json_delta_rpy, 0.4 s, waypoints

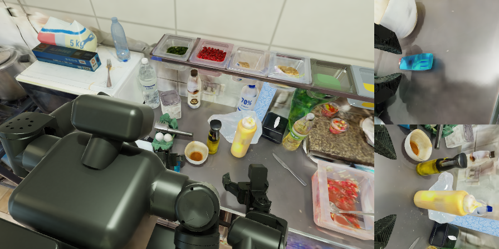R 269 -333 190, 78 23 -58, 27 -96 -1, 95. L 346 -37 18, 58 -6 -81, -22 95 -22, 37. Camera -148 -243 959, 59 19 -78, 30 -95 0

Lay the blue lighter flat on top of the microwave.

{"left": {"position": {"x": -7.9, "y": -1.3, "z": 2.8}, "rotation": {"roll": 1.0, "pitch": 1.8, "yaw": 0.2}, "grip": 0.42}}
